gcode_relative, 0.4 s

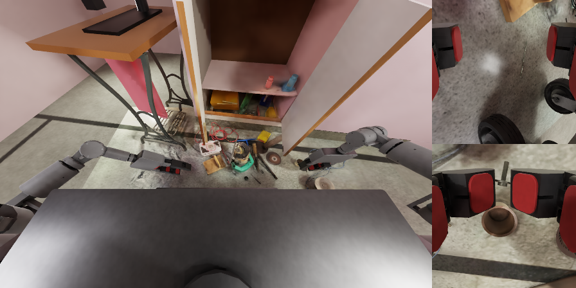R 462 -650 89, 5 -1 -100, 1 100 -1, 3. L 426 224 158, 6 -69 -73, -6 -73 68, 106. Base. Camera 139 1 931, 54 0 -84, 0 -100 0

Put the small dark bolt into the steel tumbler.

T1 G91 G1 X0.3 Y0.0 Z0.0 A0.0 B0.0 C0.0 S0.0
M100 (base) 10.4 -7.0 0.0
